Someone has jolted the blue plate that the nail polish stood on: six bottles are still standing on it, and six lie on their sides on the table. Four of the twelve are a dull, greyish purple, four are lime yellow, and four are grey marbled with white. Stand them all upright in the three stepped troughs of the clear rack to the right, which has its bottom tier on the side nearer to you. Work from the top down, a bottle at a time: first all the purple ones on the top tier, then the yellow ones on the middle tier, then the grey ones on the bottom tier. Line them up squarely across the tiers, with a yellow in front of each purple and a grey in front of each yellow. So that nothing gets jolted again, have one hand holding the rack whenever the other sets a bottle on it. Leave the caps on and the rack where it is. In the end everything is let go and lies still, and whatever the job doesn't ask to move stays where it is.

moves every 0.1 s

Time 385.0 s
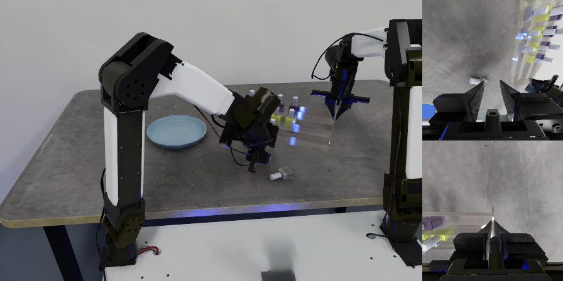C532 R604629481508598516592499462004 L543629438542578546533440573033

L498502492483486494500
L498502492483485494500
L498502491484485494500
L498501491484485495500
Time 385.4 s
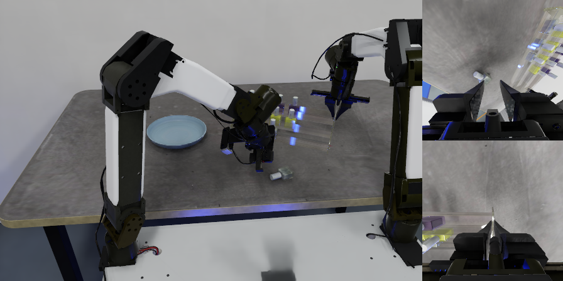C532 R604629481508598516592499462004 L542630436541583538513454588033

L498501492484485496500
L497501492484484496500
L497502491484484496500
L497502491484484497500
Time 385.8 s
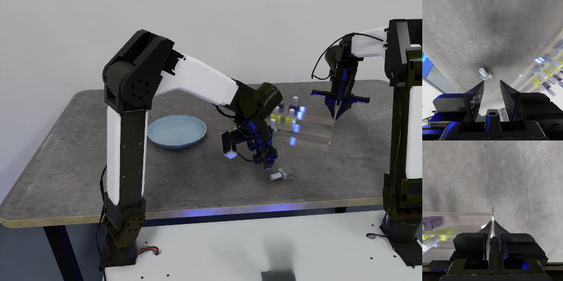C532 R604629481508598516592499462004 L542631433539587530492471595033

L497502491484484497500
L497502491484483498500
L497502490484483498500
L497502490485483499500
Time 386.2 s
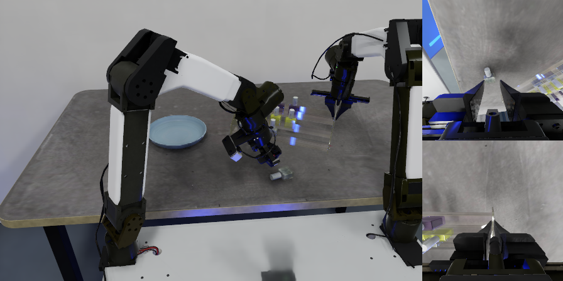C532 R604629481508598516592499462004 L541632431536591522471489595033

L497501490485483499500
L498500493490489500500
L498500495494495500500
L498500496497499501500
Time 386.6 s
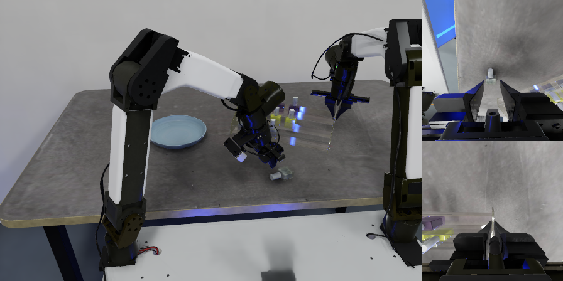C532 R604629481508598516592499462004 L540632429535592518459498591033

L498500497
L499500497
L499500497
L499500498
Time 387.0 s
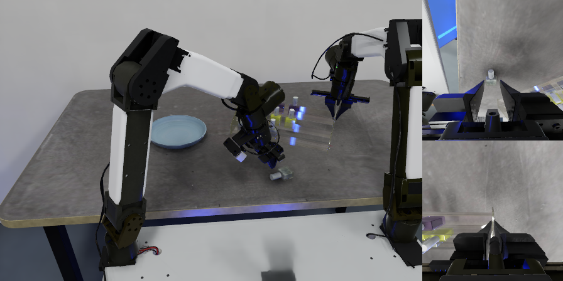C532 R604629481508598516592499462004 L540632429534593516459499591033

hold
hold
hold
hold
L504508501
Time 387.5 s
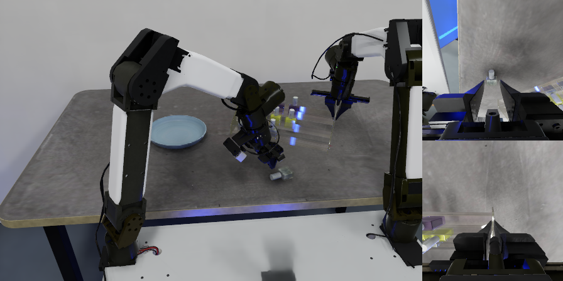C532 R604629481508598516592499462004 L540633429534593516459499591033

L507517503
L509522503
L510522503501499499500
L509519503
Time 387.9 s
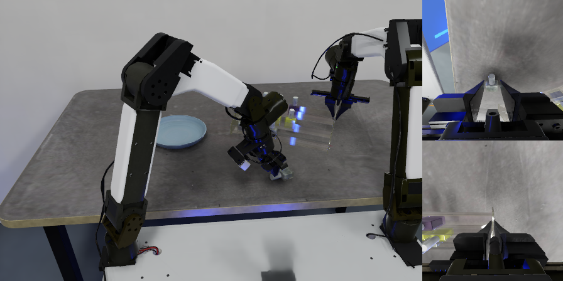C532 R604629481508598516592499462004 L543640430534593516459500591033

L507515503
L505511502
L504509501
L502507500
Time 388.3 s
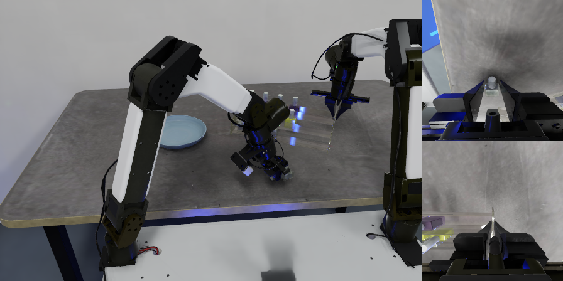C532 R604629481508598516592499462004 L545644431535592516458500591033

L501506500
L501504500500500500474
L500503500500500500474
L500502500500500501486
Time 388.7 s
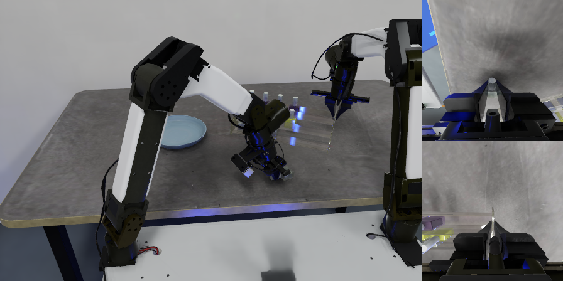C532 R604629481508598516592499462004 L545645431535592516458500591015

L500502500501500501493
L500502500501500501493
L499502499500500500493
L500490503502503501490
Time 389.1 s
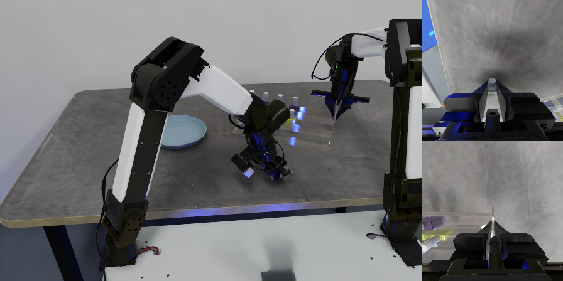C532 R604629481508598516592499462004 L545645431535592516459500591015

L501478505505506501490
L503468511509510501490
L505466515512514501490
L502480510509510501490
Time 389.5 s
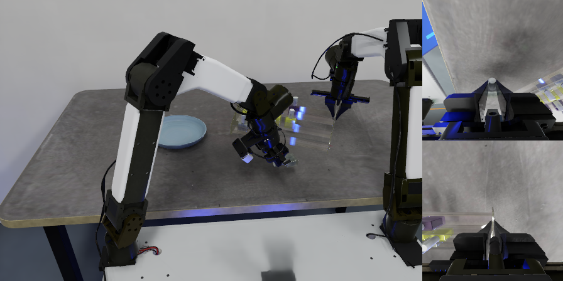C532 R604629481508598516592499462004 L547636434536591520469492595015

L499492505504504501490
L499498502
L499498502
L500498502
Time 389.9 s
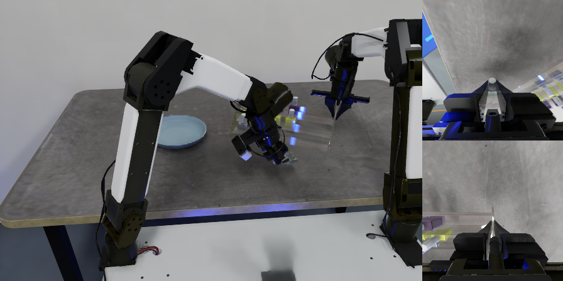C532 R604629481508598516592499462004 L547634434536591521472489595015

L500498502
L501498502
L501498502
L501498501
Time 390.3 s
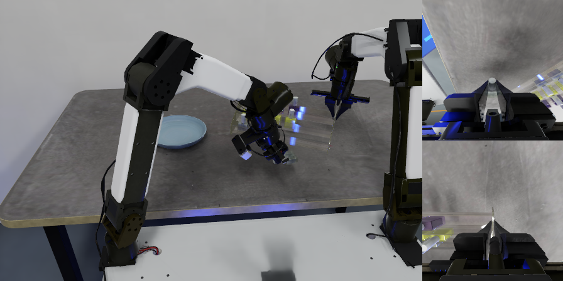C532 R604629481508598516592499462004 L547634435536591522472488595015

hold
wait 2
L501496502502502500490
L501493504504505501490
L502490506507508501490
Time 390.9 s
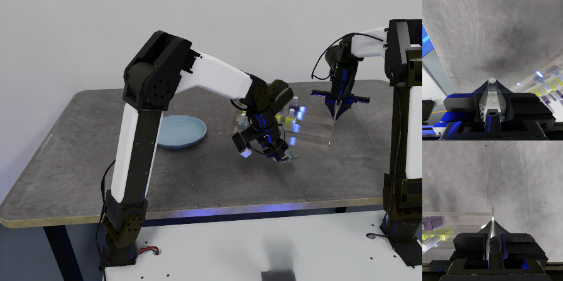C532 R604629481508598516592499462004 L547632436537590523476485596015

L502489507508510502490
L503487510511512503490
L503485512513515504490
L504487513514516504490
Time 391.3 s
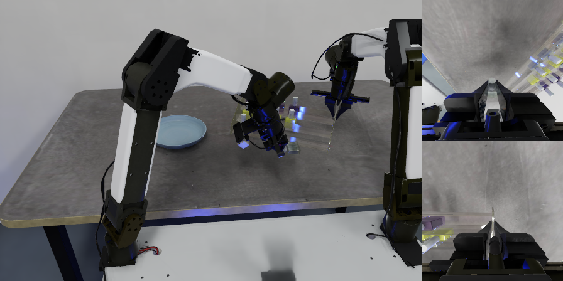C532 R604629481508598516592499462004 L549627440538588530492471595015

L504489514515516504490
L505491514515516505490
L505491514516516505490
L505492514516516506490
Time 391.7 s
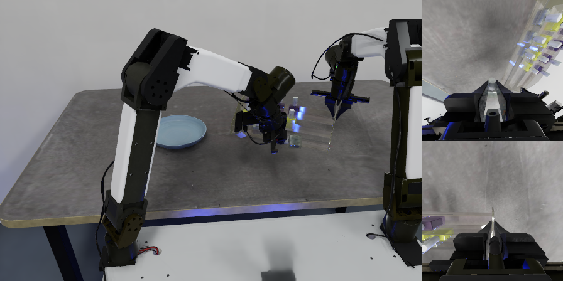C532 R604629481508598516592499462004 L551623445540584538514454588015

L504494515516515506490
L505494515516515507490
L505494515516514507490
L505495515516514508490
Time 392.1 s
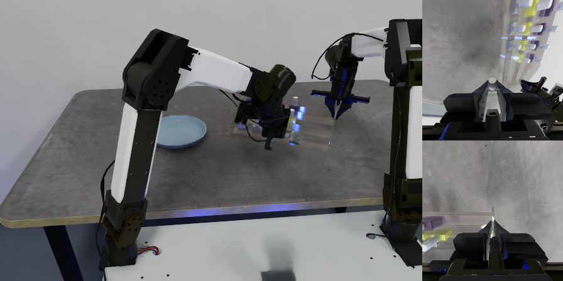C532 R604629481508598516592499462004 L552621449541580544531442576015

L506494515516514508490
L506494516517514508490
L505494516517513508490
L505494516517513509490
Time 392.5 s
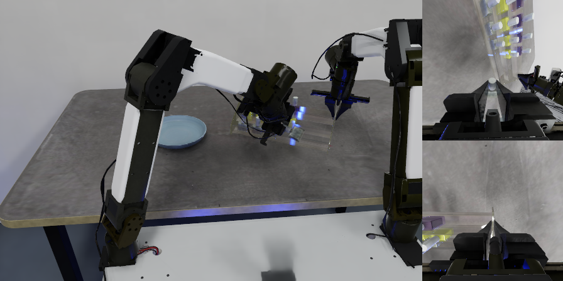C532 R604629481508598516592499462004 L555618455542574553551433553015

L505495516517513510490
L505495516517512510490
L506494517517512510490
L506494516517511510490
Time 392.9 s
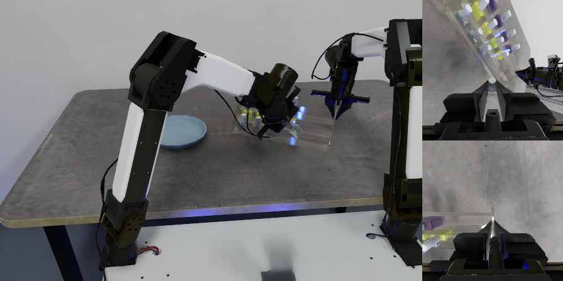C532 R604629481508598516592499462004 L557617459542569559565432534015

L506494516517511511490
L506494517517510511490
L506495517517510512490
L505495517517510512490
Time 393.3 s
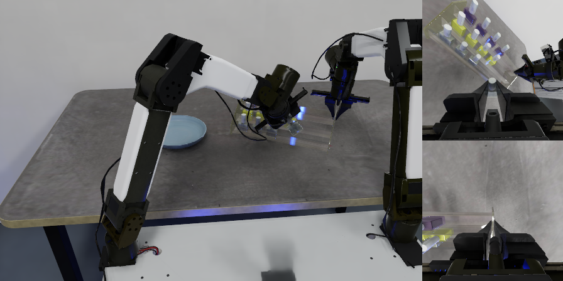C532 R604629481508598516592499462004 L559616464541562567579439508015

L505495516517510512490
L506495516517509512490
L506495516517508513490
L506496517517508513490
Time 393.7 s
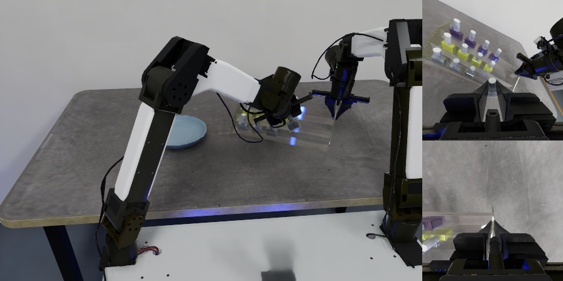C532 R604629481508598516592499462004 L561615469540556573587451490015

L506497516517508513490
L506498516517507514490
L506499516517506514490
L505500514516506514490
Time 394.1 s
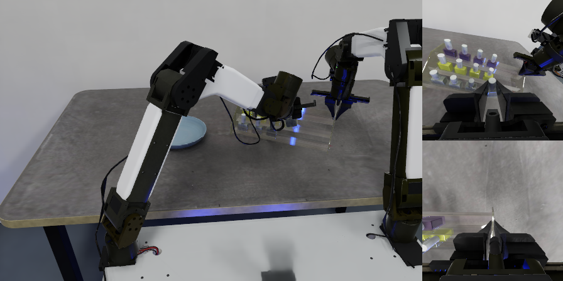C532 R604629481508598516592499462004 L563616475538547580592474472015

L505502513516506515490
L504511511513505512490
L504518507510503508490
L502521505507502506490
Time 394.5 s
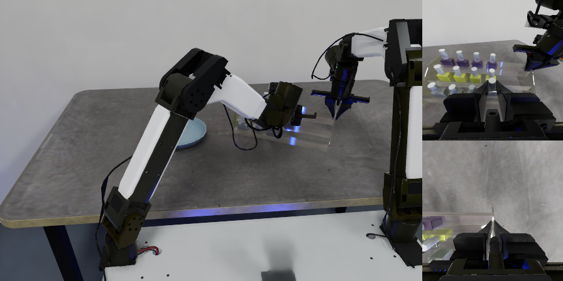C532 R604629481508598516592499462004 L564621478536541584593493464015

L502518504506501505490
L502512503505501503490
L502510502504501502490
L502509501503501501490
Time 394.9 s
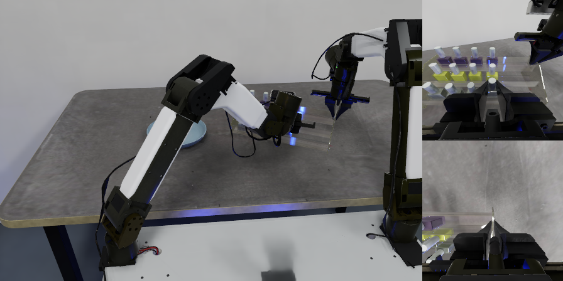C532 R604629481508598516592499462004 L564626479535539585593499462015

L501509501503501501490
L501505500
L501505500
L501506500
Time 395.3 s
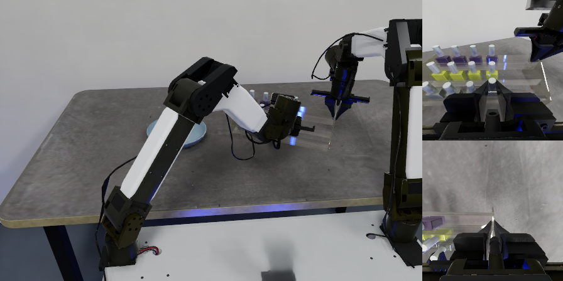C532 R604629481508598516592499462004 L565628479535538586592501461015

L501509500
L500507500
L500504500
hold
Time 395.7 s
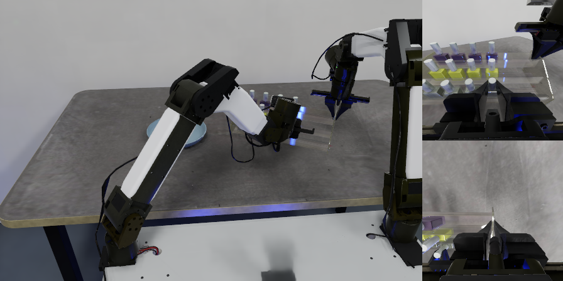C532 R604629481508598516592499462004 L565630479535538586592501461015

hold
L501502500
L500502500
hold
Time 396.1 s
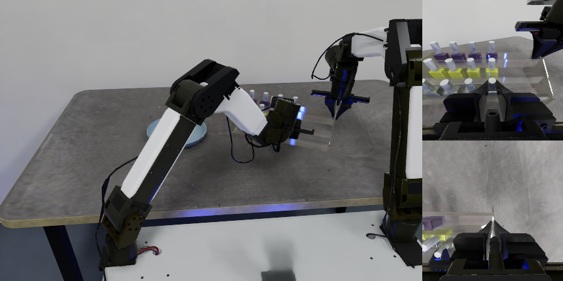C532 R604629481508598516592499462004 L565630479535538586592501461015

hold
hold
hold
hold
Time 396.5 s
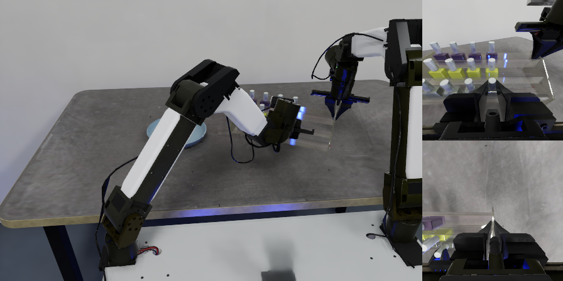C532 R604629481508598516592499462004 L565630479535537586592501461015

L501501500500500500520
L500500500500500500520
L500500500500500500514
hold
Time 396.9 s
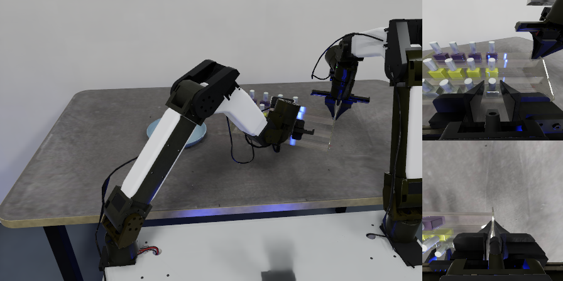C532 R604629481508598516592499462004 L565630479536537586592501461033

hold
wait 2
L496493490
L492486480
L491479474
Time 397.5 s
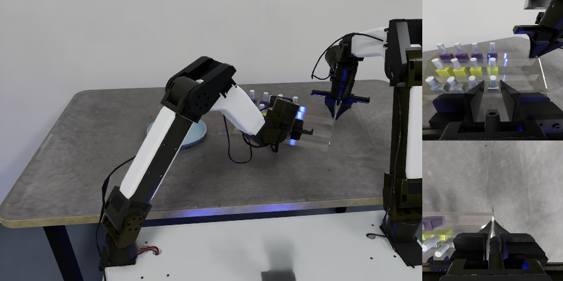C532 R604629481508598516592499462004 L562627474535537586592501461033

L491479473
L489481474
L489482474
L490482474
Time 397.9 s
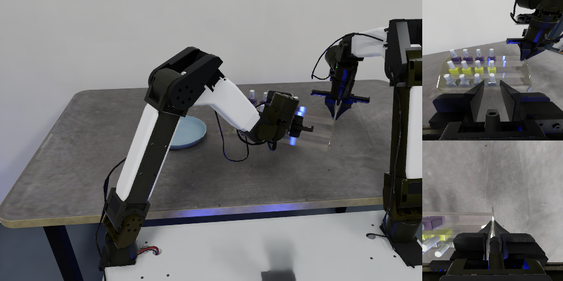C532 R604629481508598516592499462004 L559620466536537586592501461033

L490482474
R500500500500500500535 L493489484
R500500500500500500535 L497497494
R502500498499500499524 L498503498
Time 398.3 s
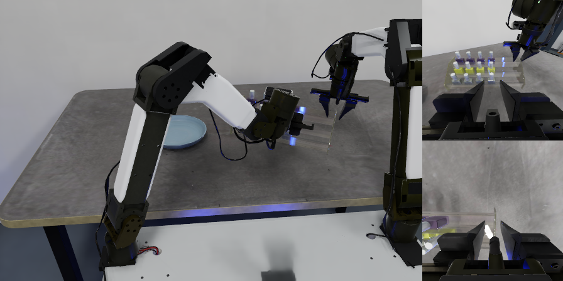C532 R603628482506598517593501462035 L557615459536536586592501461033

R503502497498500498505 L498502499
R503502497
R503502497
R502502498
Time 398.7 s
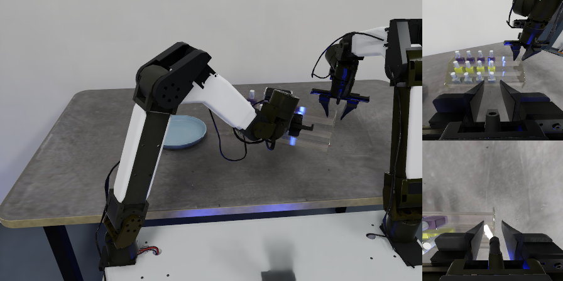C532 R604628481507598516592500462037 L557615459536537586592501461033

R501502499
R501502499
R500487497
R499474496
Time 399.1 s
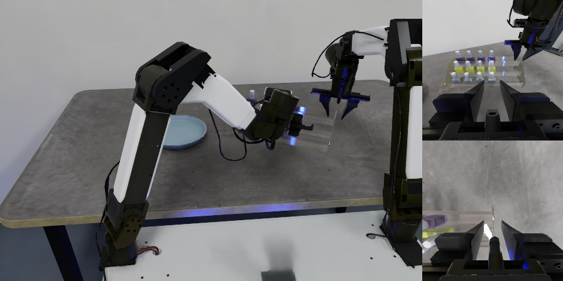C532 R604626480507599515592499462037 L556615459536537586592501461033

R499474496
R499477496
R499481495
R499481496
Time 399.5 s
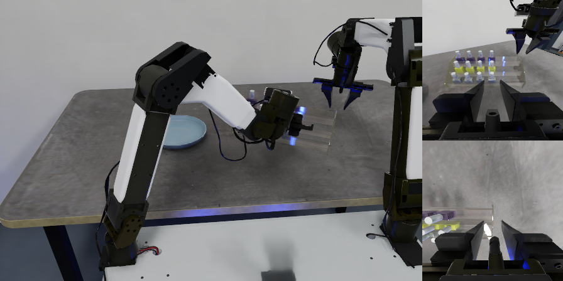C532 R603618480507599515593499462037 L556615459535537586592501461033

R499484497
R499487497
R499489497
R499489498
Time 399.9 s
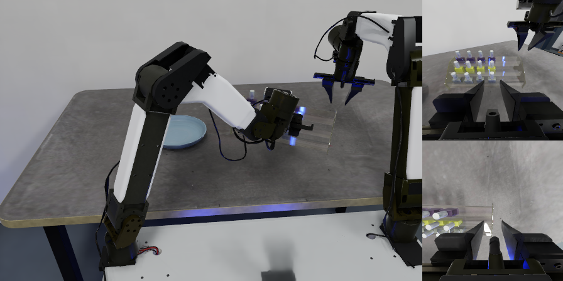C532 R603614479507599515593499463037 L556615459535537586592501461033

R500489499
R500490499
R500491498
R500494499
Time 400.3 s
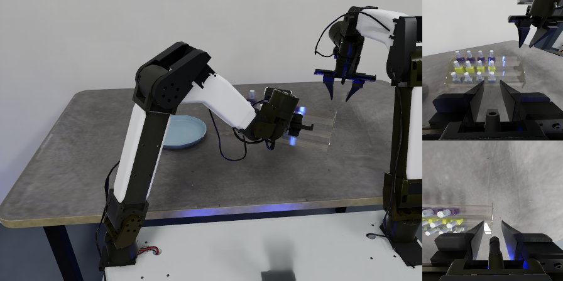C532 R603611478507599515593499463037 L556615459535537586592501461033

R500496499
R500497500
R500498500
R500498500
R500498500
R500498500
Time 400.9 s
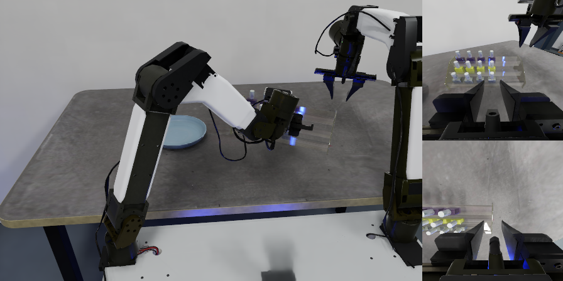C532 R603610478507599515593499462037 L556615459535537586592501461033

hold
hold
hold
hold
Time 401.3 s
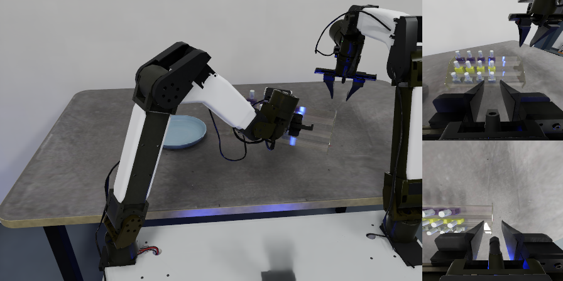C532 R603610478507599515592499462037 L556615459535537586592501461033

hold
hold
hold
hold
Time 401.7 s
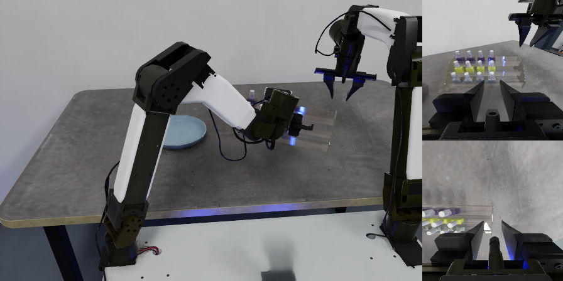C532 R603610478507599516592499462037 L556615459535537586592501461033

hold
hold
hold
hold
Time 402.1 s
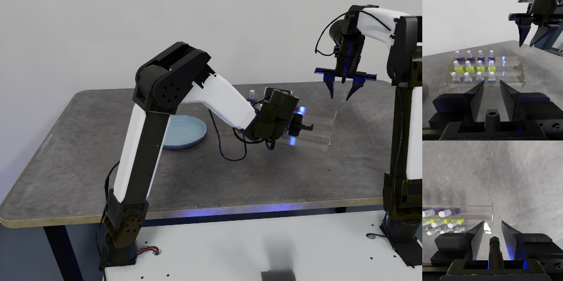C532 R603610478507599516592499462037 L556615459535537586592501461033

done
